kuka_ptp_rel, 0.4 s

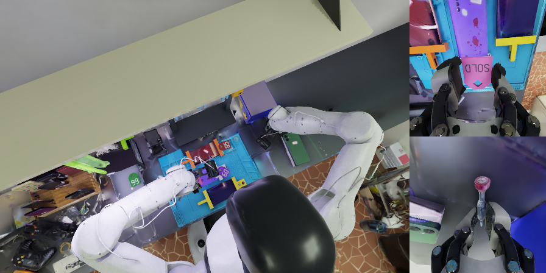R joints 32 -41 -66 -97 -60 -41 20, 385 -385 14, 4 -12 -99, 93 37 0, 12. L joints -31 -55 39 -122 5 -13 -42, 292 83 128, -2 -24 -97, -100 6 0, 42. Camera 190 89 1228, 24 -11 -96, -41 -91 0

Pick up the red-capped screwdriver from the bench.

R: PTP_REL {A1 10.27, A2 0.73, A3 -3.92, A4 -4.40, A5 2.28, A6 -3.98, A7 -0.29}
R: GRIP(0.0)
L: PTP_REL {A1 -4.26, A2 20.39, A3 1.96, A4 3.89, A5 7.61, A6 -20.95, A7 -3.58}
L: GRIP(30.4)
